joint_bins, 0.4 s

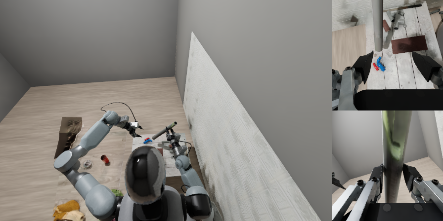R joints -63 70 13 123 41 -10 14, 551 -99 616, 95 29 11, 31 -87 -39, 32. L joints -26 -38 47 -85 -32 22 72, 538 120 569, 8 -60 -79, -99 8 -15, 69. Camera -123 -64 1553, 68 -2 -74, -4 -100 -1

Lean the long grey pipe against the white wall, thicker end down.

132 133 138 141 124 102 165 0 122 129 137 128 122 126 124 193
